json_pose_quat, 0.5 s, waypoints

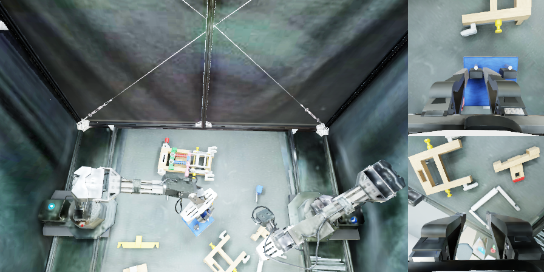R -149 -223 183, -11 17 -98, 46 -87 -20, 29. L -25 -13 106, -24 -24 -94, -67 74 -2, 22. Camera -215 28 1236, 44 -2 -90, 1 -100 3
{"right": {"position": [-0.149, -0.223, 0.183], "rotation": [0.096, -0.965, -0.241, 0.031], "gripper": 0.029}, "left": {"position": [-0.025, -0.013, 0.106], "rotation": [0.156, 0.354, -0.920, 0.072], "gripper": 0.022}}

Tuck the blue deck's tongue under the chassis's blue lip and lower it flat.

{"right": {"rotation": [0.096, -0.965, -0.241, 0.032]}, "left": {"position": [0.168, -0.054, 0.137], "rotation": [0.179, 0.577, -0.784, 0.140], "gripper": 0.008}}
